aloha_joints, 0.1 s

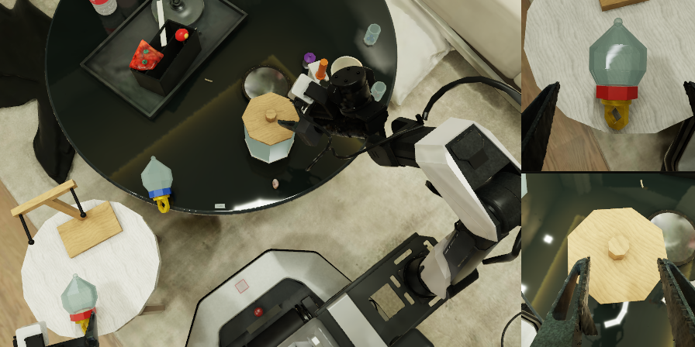R joints -1 105 -47 -21 21 -17, 426 -280 212, 74 35 -57, 43 -90 1, 46. L joints 7 117 -17 -58 -23 19, 357 315 105, 72 -29 -64, -37 -93 0, 96. Camera 167 -18 992, 23 -17 -96, -59 -81 0
[0.116, 2.046, -0.293, -1.014, -0.395, 0.336, 0.95, -0.017, 1.837, -0.820, -0.369, 0.366, -0.292, 0.46]

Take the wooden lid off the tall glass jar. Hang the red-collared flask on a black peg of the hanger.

[0.110, 2.097, -0.308, -1.042, -0.394, 0.339, 0.94, -0.015, 1.884, -0.885, -0.320, 0.380, -0.316, 0.45]
